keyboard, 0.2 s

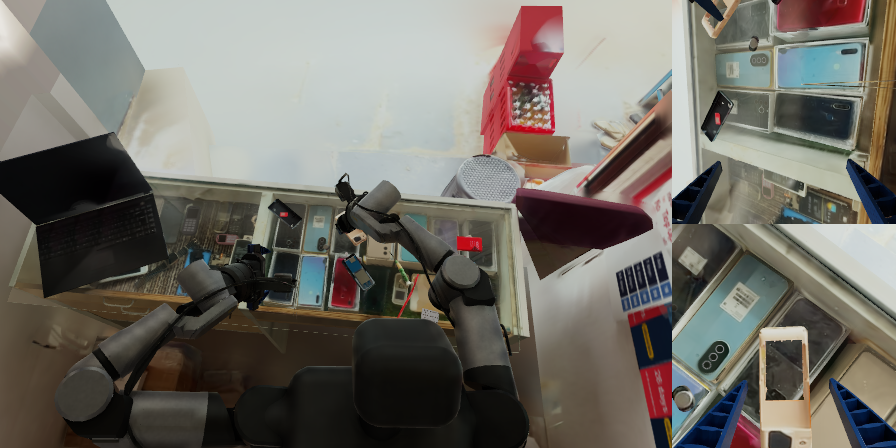R 25 1139 552, -20 93 31, 83 0 56, 69. L -205 1034 359, 27 85 46, -4 49 -87, 101. Camera 1172, -2 90 43, 100 2 0

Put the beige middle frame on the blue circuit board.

R> d1 f5 s7 e1
